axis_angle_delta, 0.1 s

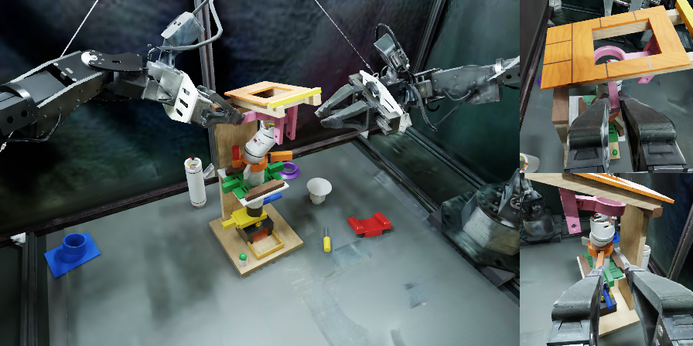R 214 -145 280, 17 97 -14, 98 -18 0, 20. L 231 16 315, -7 -89 -46, -97 -5 24, 8. Camera -225 189 633, 67 -32 -67, -42 -91 1

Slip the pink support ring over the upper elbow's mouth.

right position: 0.0 0.0 0.0; rotation: 0.80 -0.58 -0.15 0.1; gripper: 2.0
left position: -0.6 -0.2 0.0; rotation: 0.00 -0.99 -0.16 3.7; gripper: 0.0
